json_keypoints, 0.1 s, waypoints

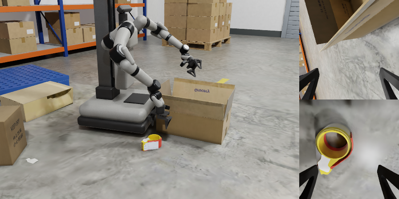R 357 -292 147, -1 1 -100, 98 -19 -2, 89. L 507 295 349, 54 -61 -58, -46 37 -81, 89. Base. Camera 713 -1784 877, -25 90 -34, 96 27 0
{"right": {"points": [358.5, -293.8, 267.3, 303.0, -281.8, 148.3, 410.5, -302.3, 146.5]}, "left": {"points": [442.0, 368.1, 419.7, 481.7, 315.6, 305.5, 531.7, 275.2, 393.5]}, "base": [0.0, 0.0, 0.000]}

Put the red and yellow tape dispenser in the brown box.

{"right": {"points": [360.2, -295.4, 268.5, 303.5, -282.7, 150.1, 410.8, -303.1, 147.0]}, "left": {"points": [438.8, 367.1, 417.0, 476.9, 315.9, 301.4, 528.4, 274.2, 389.0]}, "base": [-0.3, -0.1, 0.000]}
